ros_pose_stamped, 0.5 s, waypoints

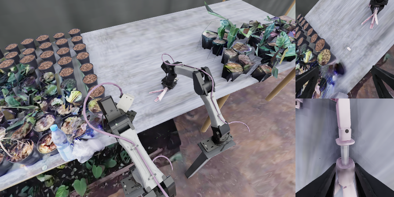R 498 -176 909, 15 8 -99, -89 -42 -16, 31. L 276 226 1188, 72 -30 -63, -62 -69 -38, 90. Camera -168 285 1821, 56 -25 -79, -42 -91 0
right_pose: {position: {x: 0.4977, y: -0.1758, z: 0.9094}, orientation: {x: -0.841, y: 0.535, z: -0.041, w: 0.071}}
right_gripper: {position: 0.0311}
left_pose: {position: {x: 0.2755, y: 0.2256, z: 1.1876}, orientation: {x: -0.811, y: 0.393, z: -0.432, w: 0.023}}
left_gripper: {position: 0.0896}

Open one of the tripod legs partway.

right_pose: {position: {x: 0.4993, y: -0.1747, z: 0.9190}, orientation: {x: -0.841, y: 0.534, z: -0.043, w: 0.072}}
right_gripper: {position: 0.0000}
left_pose: {position: {x: 0.2818, y: 0.2156, z: 1.1852}, orientation: {x: -0.791, y: 0.410, z: -0.453, w: 0.026}}
